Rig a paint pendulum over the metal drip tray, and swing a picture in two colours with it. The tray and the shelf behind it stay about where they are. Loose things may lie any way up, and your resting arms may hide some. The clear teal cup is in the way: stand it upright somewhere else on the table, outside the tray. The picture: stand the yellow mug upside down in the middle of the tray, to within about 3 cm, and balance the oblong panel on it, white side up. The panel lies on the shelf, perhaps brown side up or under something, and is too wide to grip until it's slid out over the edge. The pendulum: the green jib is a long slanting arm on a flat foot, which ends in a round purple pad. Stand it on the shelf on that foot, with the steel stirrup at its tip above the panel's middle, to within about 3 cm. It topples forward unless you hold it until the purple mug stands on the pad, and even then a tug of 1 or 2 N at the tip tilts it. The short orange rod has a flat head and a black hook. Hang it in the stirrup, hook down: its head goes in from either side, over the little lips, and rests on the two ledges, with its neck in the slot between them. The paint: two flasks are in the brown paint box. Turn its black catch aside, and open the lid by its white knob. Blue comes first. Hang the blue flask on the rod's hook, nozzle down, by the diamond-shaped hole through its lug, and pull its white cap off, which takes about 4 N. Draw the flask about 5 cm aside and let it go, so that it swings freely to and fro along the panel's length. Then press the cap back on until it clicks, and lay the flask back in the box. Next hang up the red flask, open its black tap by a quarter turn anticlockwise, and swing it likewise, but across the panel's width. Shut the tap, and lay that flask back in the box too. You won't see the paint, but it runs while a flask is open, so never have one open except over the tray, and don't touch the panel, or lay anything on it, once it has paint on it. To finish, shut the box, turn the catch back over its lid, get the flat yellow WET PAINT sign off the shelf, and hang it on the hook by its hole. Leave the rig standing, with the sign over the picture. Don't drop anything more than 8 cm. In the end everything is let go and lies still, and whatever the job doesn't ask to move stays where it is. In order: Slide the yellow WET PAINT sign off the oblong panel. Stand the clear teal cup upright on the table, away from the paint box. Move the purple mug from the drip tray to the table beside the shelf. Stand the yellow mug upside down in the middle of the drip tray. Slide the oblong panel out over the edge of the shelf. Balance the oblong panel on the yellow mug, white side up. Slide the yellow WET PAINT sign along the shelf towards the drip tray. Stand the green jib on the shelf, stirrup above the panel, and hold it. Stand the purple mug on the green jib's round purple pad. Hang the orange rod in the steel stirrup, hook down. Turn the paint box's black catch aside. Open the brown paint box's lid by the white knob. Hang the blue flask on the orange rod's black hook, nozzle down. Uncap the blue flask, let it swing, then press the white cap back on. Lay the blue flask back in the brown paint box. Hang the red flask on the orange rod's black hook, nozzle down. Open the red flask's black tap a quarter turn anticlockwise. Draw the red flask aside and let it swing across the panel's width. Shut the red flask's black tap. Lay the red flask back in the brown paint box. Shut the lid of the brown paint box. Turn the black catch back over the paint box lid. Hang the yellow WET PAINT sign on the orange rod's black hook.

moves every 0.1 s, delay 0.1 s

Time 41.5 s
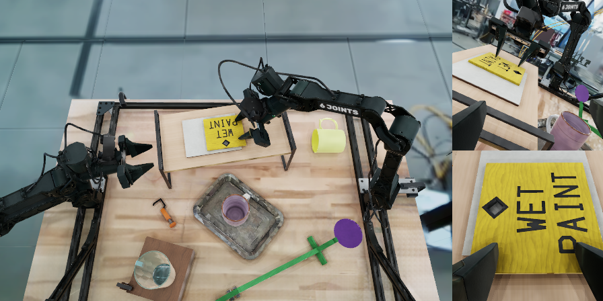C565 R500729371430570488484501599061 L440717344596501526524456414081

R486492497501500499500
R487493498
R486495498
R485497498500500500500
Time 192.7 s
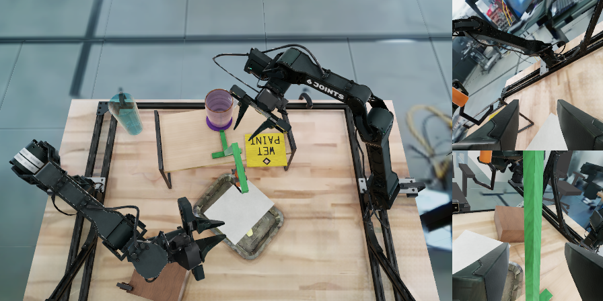C565 R501696349441528424420472552044 L491699285593524529503572431029

L488527469529523522500
L484529469530525521500
L480530470531527520500
L477531472531528520500
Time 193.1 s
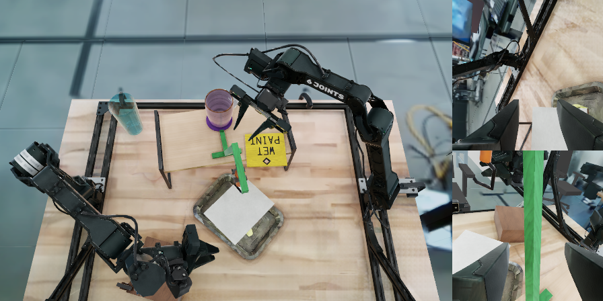C565 R501696349441528424420472552044 L484711273589544511460587472029

L474530474530529520500
L470529476529531519500
L466529479528532519500
L464528482527533518500
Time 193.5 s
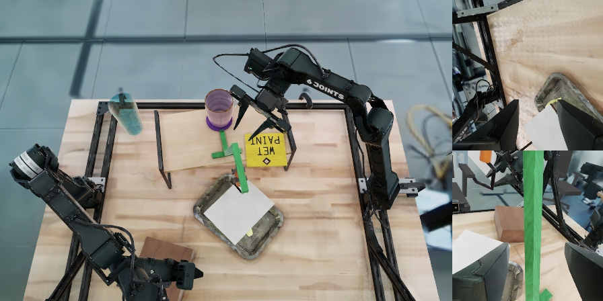C565 R501696349441528424420472552044 L472723263575566498437572528029

L461526484525533518500
L460524487523533517500
L459521490521533516500
L459519493519533516500
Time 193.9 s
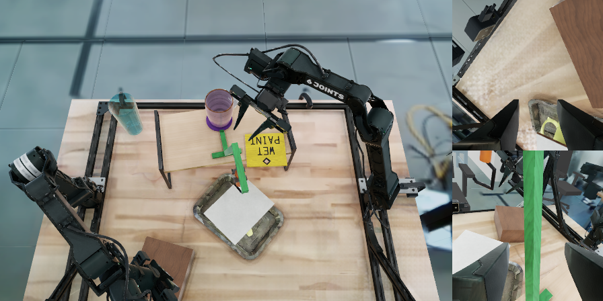C565 R501696349441528424420472552044 L456732258553584492447541574029

L459515496517532516500
L460513498515530515500
L461511500513529514500
L463509501511527514500
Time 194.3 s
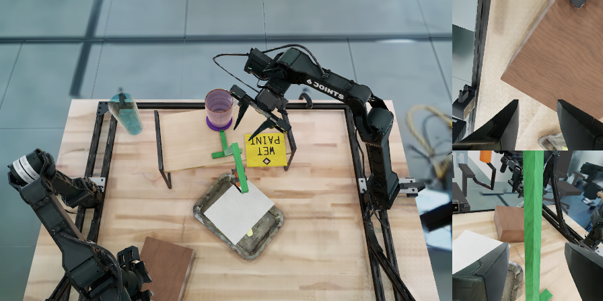C565 R501696349441528424420472552044 L439737258530595494477514596029

L466506502509525513500
L468504503508522512500
L472503503506520511500
L476502503505517509500
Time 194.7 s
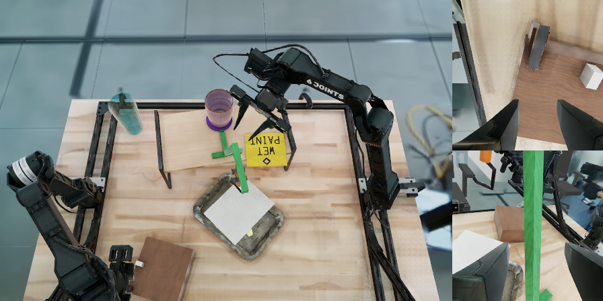C565 R501696349441528424420472552044 L428739259513599497504502600029

L480500503504514508500
L484500503503511507500
L488500502502508505500
L493500501501505503500
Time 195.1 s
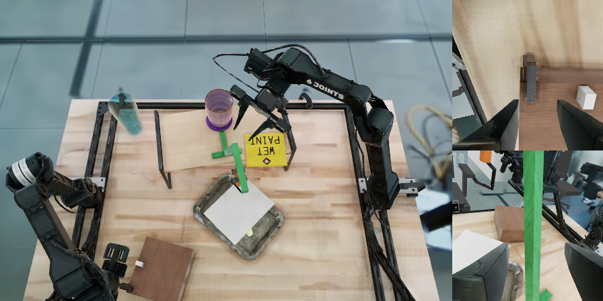C565 R501696349441528424420472552044 L420739260501600501522499597029

L498499500
hold
hold
hold
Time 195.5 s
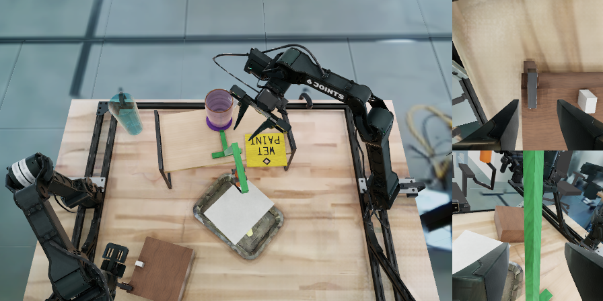C565 R501696349441528424420472552044 L419739260499600501525499597029

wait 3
L500504500
L500508500
L500512499
L500515499
L500512500
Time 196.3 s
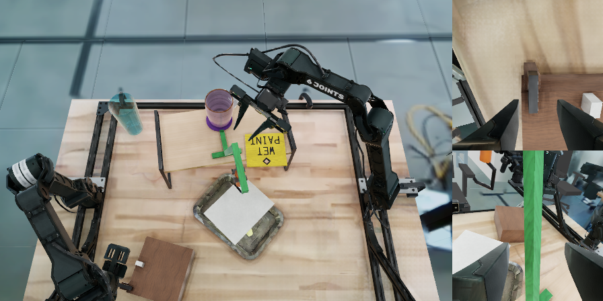C565 R501696349441528424420472552044 L419743260499600501525499597029

L500511500
L500512499
L499514500
L500510500
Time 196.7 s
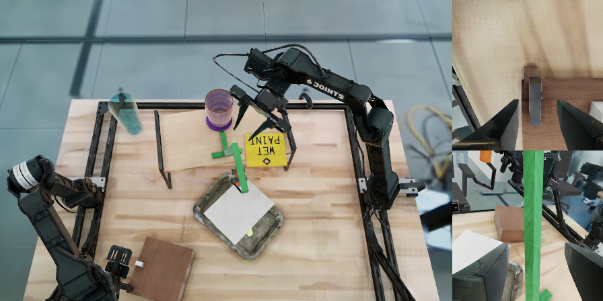C565 R501696349441528424420472552044 L419748260499600501525499597029

L500509500
L500509500
L500509500
L499506500
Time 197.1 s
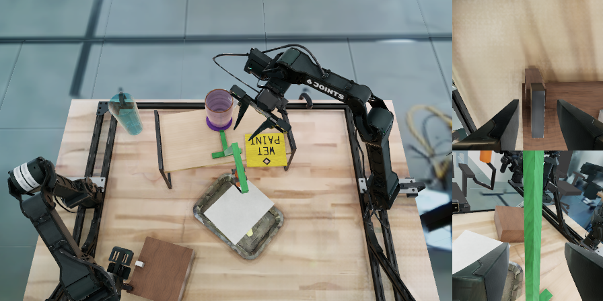C565 R501696349441528424420472552044 L419751260499600501526499597029

L499502500500500500494
L500500500500500500494
L500500501500500500488
L500500500500500500488
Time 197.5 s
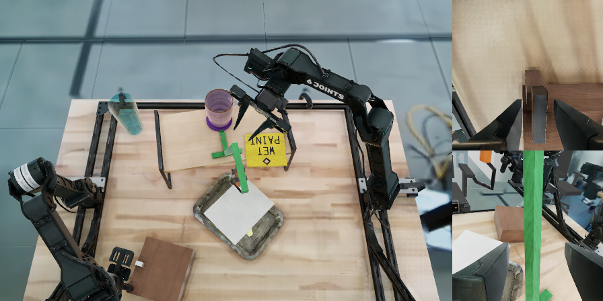C565 R501696349441528424420472552044 L419751260499600501526499597021

L500500500500500500488
L500500500500500500491
L500500500500500500495
hold
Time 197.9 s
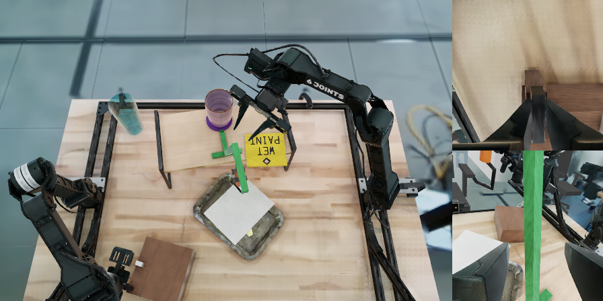C565 R501696349441528424420472552044 L419751260499600502526499597010

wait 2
L500500500500496500504
L500500500500493500500
L500500500500487500500
L500500500500482501500
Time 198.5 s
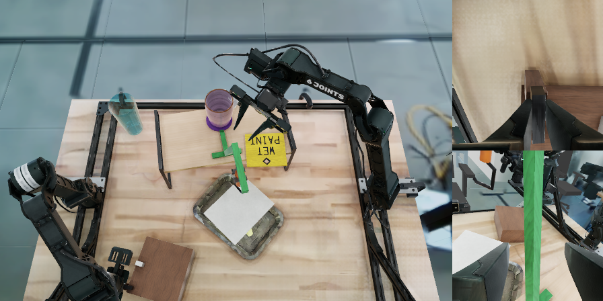C565 R501696349441528424420472552044 L419751260499600501517499599010

L500500500499475501500
L500500500500470501500
L500500500500468501500
L500500500500467501500
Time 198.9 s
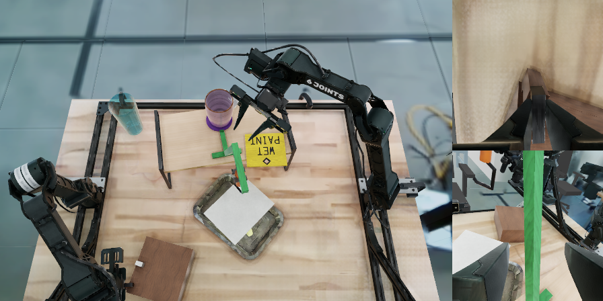C565 R501696349441528424420472552044 L419751260499600501483499599010

L500500501500467501500
L500500500500467501500
L501500500500467501500
L500500500500467501500
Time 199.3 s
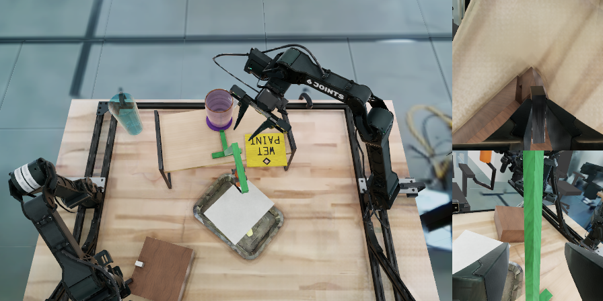C565 R501696349441528424420472552044 L419751260499600501437498577010

L500500500500468501500
L500500500500468501500
L500500501500467501500
L501500500500467501500
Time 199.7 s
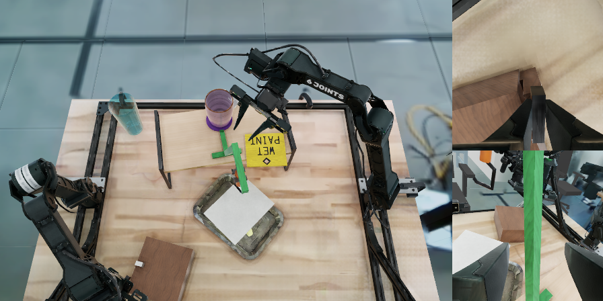C565 R501696349441528424420472552044 L419751260499600501409499541010

L500500500500481500500
L500500500500494500500
L500501501500500500518
L500500500500500500518
